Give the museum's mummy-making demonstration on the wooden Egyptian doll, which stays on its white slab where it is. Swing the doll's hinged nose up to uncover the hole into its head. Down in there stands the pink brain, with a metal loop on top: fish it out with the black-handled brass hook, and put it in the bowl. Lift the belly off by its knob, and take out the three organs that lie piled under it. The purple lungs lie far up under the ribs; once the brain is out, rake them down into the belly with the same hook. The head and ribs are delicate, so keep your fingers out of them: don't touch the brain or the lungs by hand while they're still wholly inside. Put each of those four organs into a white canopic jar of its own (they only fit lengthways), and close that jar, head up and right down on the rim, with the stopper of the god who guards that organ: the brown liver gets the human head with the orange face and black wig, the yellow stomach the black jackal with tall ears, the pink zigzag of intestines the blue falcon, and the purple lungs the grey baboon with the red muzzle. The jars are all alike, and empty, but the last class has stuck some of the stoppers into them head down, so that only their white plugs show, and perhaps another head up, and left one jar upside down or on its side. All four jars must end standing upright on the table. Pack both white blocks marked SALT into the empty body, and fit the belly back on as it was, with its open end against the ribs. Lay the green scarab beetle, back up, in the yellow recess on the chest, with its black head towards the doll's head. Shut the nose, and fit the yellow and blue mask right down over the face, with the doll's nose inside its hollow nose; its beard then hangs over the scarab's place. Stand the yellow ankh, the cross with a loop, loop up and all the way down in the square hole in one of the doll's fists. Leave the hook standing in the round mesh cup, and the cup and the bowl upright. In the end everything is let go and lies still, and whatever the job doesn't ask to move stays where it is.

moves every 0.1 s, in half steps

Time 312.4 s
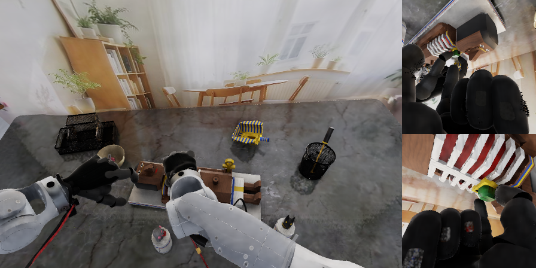C549 R475654347453586518482511402025e560612259 L449639325556582487533492594043e371568238

R499470502
R499460502
R499470502
R499488502
hold
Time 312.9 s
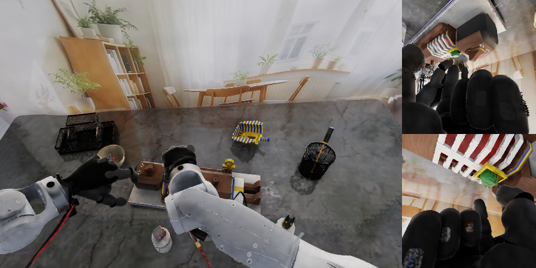C549 R475648347453586519482511402026e562611260 L449639325556582487533492594043e371568238

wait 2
R500470500
R503438502
R526448519502502504500
R551482532501506506500
R569508537498508503500
